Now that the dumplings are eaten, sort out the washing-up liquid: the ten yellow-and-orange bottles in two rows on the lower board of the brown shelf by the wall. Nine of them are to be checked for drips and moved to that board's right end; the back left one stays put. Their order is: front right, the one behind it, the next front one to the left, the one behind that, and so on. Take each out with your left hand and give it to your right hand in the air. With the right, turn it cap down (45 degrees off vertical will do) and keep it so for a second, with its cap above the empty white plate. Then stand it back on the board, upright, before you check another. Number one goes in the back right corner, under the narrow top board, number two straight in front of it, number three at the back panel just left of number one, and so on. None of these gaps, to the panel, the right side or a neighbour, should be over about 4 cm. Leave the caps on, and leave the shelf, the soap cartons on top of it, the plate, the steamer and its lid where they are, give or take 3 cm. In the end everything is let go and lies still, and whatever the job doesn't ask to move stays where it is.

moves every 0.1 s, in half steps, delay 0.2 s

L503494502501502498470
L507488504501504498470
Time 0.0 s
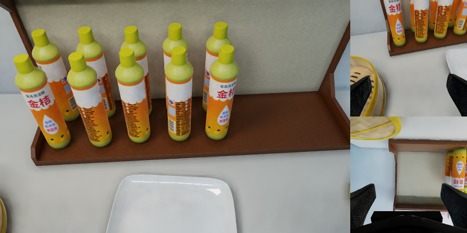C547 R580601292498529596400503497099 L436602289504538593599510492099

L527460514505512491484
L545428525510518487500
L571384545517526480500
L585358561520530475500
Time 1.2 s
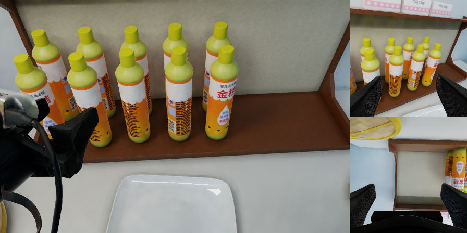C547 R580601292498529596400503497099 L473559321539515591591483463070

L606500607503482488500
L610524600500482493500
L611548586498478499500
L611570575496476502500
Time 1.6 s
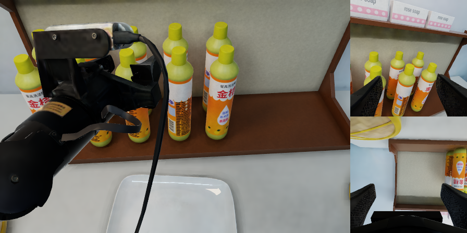C547 R580601292498529596400503497099 L489560337534514593593478469070

L609598552495472509500
L605616536493470512500
L598638513493468519500
L589654496493468524500
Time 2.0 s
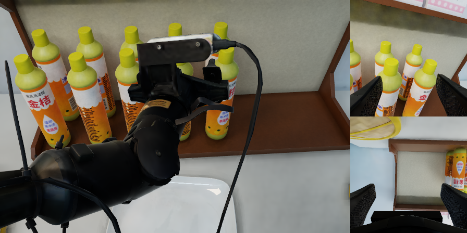C547 R580601292498529596400503497099 L509576347520518596597481483070

L567652482493472526500
L548644475496474526500
L525606485500482519500
L512574496503486511500
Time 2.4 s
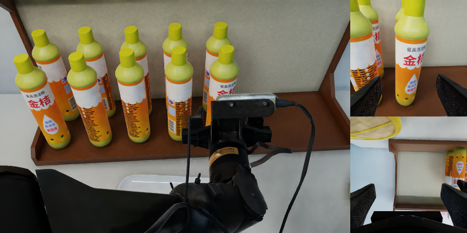C547 R580601292498529596400503497099 L523606345501525597600498500070

L504540505504492505500
L499520509505496499500
L499506509504498498500
L500500507
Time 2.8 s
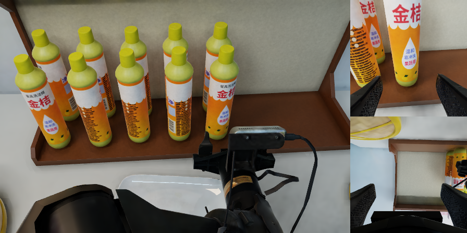C547 R580601292498529596400503497099 L523614345496525597600503503070

L502498504
L502498504
L502498504
L502496504
L501496503
L501496503
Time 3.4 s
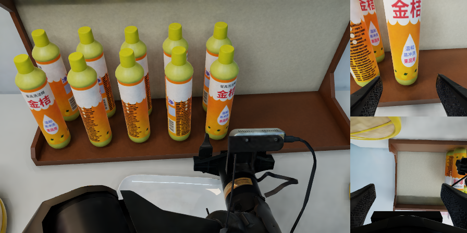C547 R580601292498529596400503497099 L524614345496524597600502503070

hold
hold
hold
hold
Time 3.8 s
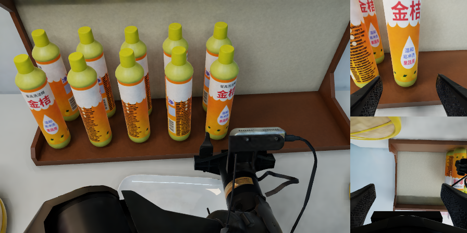C547 R580601292498529596400503497099 L524614345496523597600502503070

L499500506
L497500512
L495500539
L495500562
L496502584
L495502593
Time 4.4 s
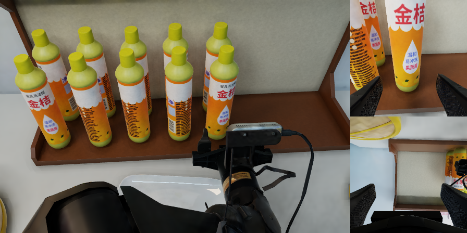C547 R580601292498529596400503497099 L522613351495522597600500505070

L499504574
L502506550
L506506525
L512506507
